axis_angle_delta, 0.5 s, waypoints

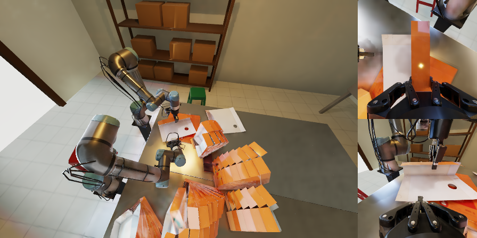R 387 122 72, -38 73 -57, 89 46 0, 0. L 368 321 110, 1 0 -100, -50 87 0, 51. Camera 543 -343 1016, -13 59 -79, 98 21 0

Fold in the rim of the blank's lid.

right position: 0.0 0.0 -1.4; rotation: -0.88 -0.06 0.47 0.1; gripper: 0.0
left position: -0.6 -0.5 1.3; rotation: 0.00 0.02 -1.00 2.2; gripper: 1.1
